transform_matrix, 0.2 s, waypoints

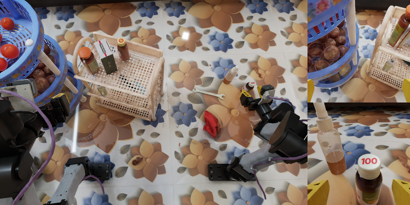R 352 -416 82, 94 24 -23, 24 -97 -3, 67. L 179 333 424, 83 10 -56, 13 -99 2, 93. Camera -26 23 987, 33 0 -94, 0 -100 0
right matrix: 0.226 0.240 0.944 0.352 0.024 -0.970 0.241 -0.416 0.974 -0.032 -0.225 0.082; gripper: 0.067
left matrix: 0.549 0.131 0.825 0.179 0.089 -0.991 0.098 0.333 0.831 0.020 -0.556 0.424; gripper: 0.093

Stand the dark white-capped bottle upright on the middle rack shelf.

right matrix: 0.186 0.198 0.962 0.367 0.023 -0.980 0.197 -0.422 0.982 -0.015 -0.187 0.074
